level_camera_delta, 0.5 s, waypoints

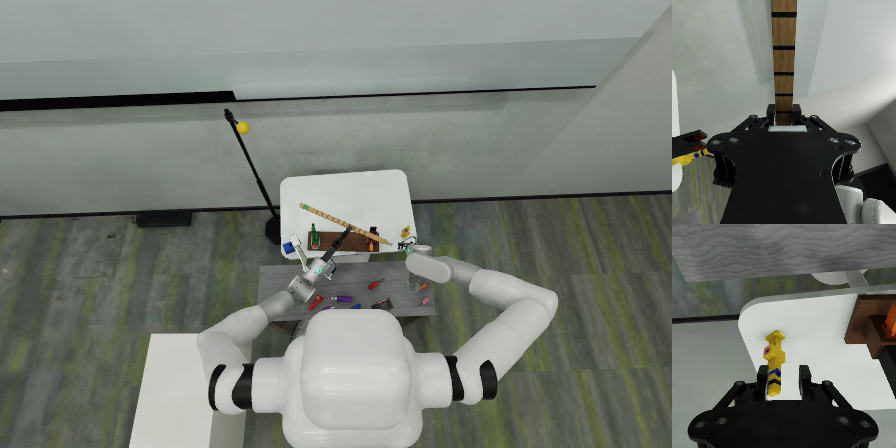R 252 1236 418, 2 87 49, -100 0 4, 25. L 23 1090 423, 63 -21 75, 4 -95 -30, 16. Camera 1368, -2 93 38, 100 2 0

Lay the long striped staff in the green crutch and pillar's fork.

R500500500500500500501 L507556534471461490484
